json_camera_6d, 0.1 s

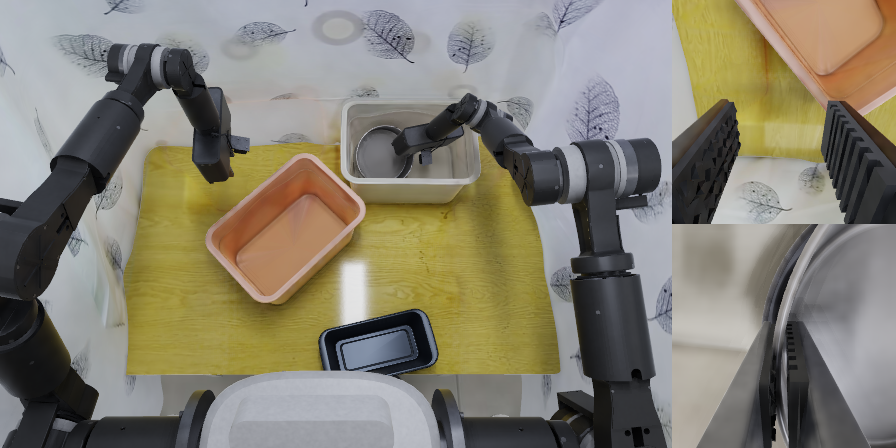R 187 -184 1230, -24 16 96, -93 23 -27, 4. L -211 -118 945, 2 34 94, 4 94 -34, 36. Camera 1182, -2 -34 -94
{"right": {"position": [0.187, -0.184, 1.230], "rotation": [0.264, 0.960, -0.090, -0.935, 0.232, -0.270], "gripper": 0.004}, "left": {"position": [-0.211, -0.118, 0.945], "rotation": [0.999, -0.048, -0.002, 0.044, 0.938, -0.344], "gripper": 0.036}}

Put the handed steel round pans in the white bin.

{"right": {"position": [0.187, -0.185, 1.230], "rotation": [0.255, 0.963, -0.083, -0.936, 0.225, -0.271], "gripper": 0.036}, "left": {"position": [-0.211, -0.118, 0.945], "rotation": [0.999, -0.045, -0.004, 0.041, 0.938, -0.344], "gripper": 0.036}}
